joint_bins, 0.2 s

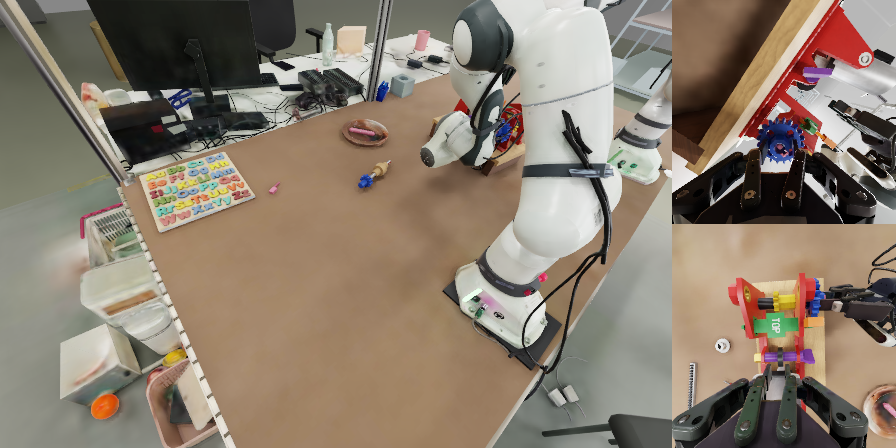R joints 3 21 44 -102 -15 115 -118, 445 -93 220, -7 -2 -100, 14 99 -3, 25. L joints 1 36 -34 -132 -105 114 43, 331 13 148, -13 -99 1, 61 -7 79, 44. Camera 4 1086 669, 47 -45 -76, -62 -78 7

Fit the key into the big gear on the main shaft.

128 128 128 128 128 128 128 71 136 122 132 121 137 122 126 126
